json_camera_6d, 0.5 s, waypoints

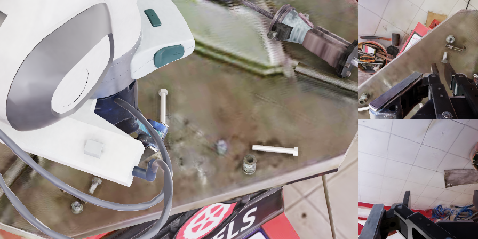R 592 513 755, 25 17 95, -85 -43 30, 88. L -77 45 907, 0 57 82, -94 -29 20, 16. Camera 810, 1 -59 -81
{"right": {"position": [0.592, 0.513, 0.755], "rotation": [-0.462, 0.886, -0.039, -0.852, -0.431, 0.299], "gripper": 0.088}, "left": {"position": [-0.077, 0.045, 0.907], "rotation": [-0.348, 0.768, -0.538, -0.938, -0.288, 0.195], "gripper": 0.016}}

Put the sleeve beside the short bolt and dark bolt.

{"right": {"position": [0.592, 0.513, 0.755], "rotation": [-0.462, 0.886, -0.039, -0.852, -0.431, 0.299], "gripper": 0.088}, "left": {"position": [0.078, 0.027, 0.921], "rotation": [-0.066, 0.808, -0.586, -0.998, -0.055, 0.037], "gripper": 0.035}}
